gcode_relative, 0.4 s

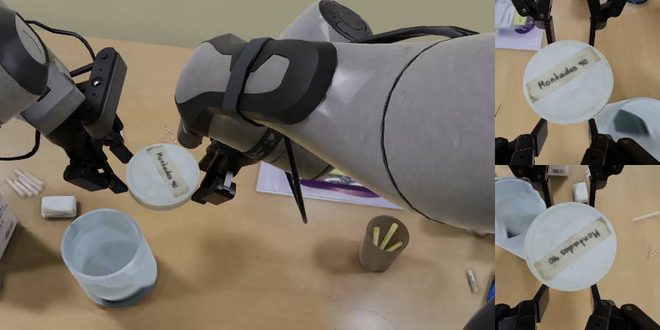R 482 68 154, 1 42 -91, 100 1 1, 50. L 481 184 154, 2 -47 -88, -100 -3 -1, 50. Camera 4 -5 857, 59 1 -81, 11 -99 6

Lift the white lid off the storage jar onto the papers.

T1 G91 G1 X56.1 Y-30.4 Z-62.3 A0.0 B0.0 C0.0 S50.0
T2 G91 G1 X57.4 Y-31.2 Z-64.2 A0.2 B-0.1 C-0.1 S49.7
